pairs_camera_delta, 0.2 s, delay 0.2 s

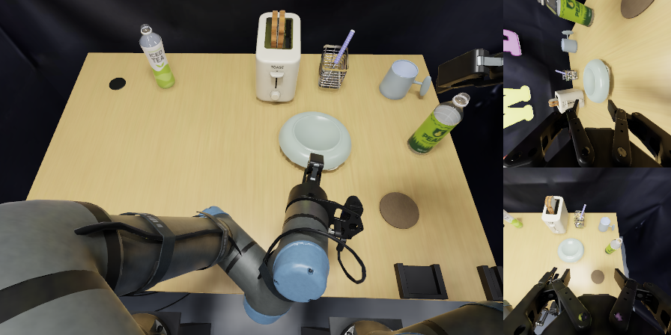R 316 -117 414, 4 -2 100, 100 1 -4, 87. L 137 6 657, 23 -48 85, -12 85 51, 60. Camera 740, -2 -46 -89

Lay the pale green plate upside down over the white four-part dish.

done
